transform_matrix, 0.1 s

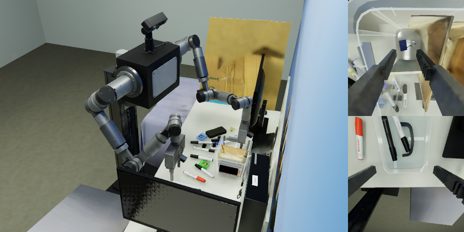R 381 -236 179, 1 0 -100, 21 -98 0, 91. L 545 213 90, 0 1 -100, 24 -97 -1, 33. Base. Camera 981 -1209 1285, -44 70 -56, 85 53 0
right matrix: 0.978 0.211 0.007 0.381 0.211 -0.978 0.000 -0.236 0.007 0.001 -1.000 0.179; gripper: 0.091
left matrix: 0.971 0.237 -0.001 0.545 0.237 -0.971 0.011 0.213 0.001 -0.011 -1.000 0.090; gripper: 0.033
base: 0.000 0.000 0.000

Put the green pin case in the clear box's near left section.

right matrix: 0.978 0.210 0.007 0.381 0.210 -0.978 0.000 -0.237 0.007 0.001 -1.000 0.179; gripper: 0.092
left matrix: 0.971 0.239 -0.003 0.544 0.239 -0.971 0.009 0.213 -0.001 -0.009 -1.000 0.101; gripper: 0.032
